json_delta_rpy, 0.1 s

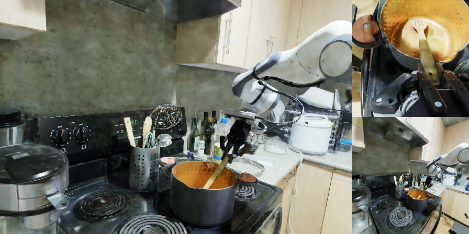R 526 -221 151, 5 64 -77, 100 -8 0, 25. Camera 204 517 440, 61 -77 -17, -77 -63 6

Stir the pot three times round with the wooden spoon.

{"arm": {"position": {"x": 1.7, "y": 1.4, "z": 7.2}, "rotation": {"roll": -1.4, "pitch": 0.3, "yaw": 0.0}, "grip": 0.00}}
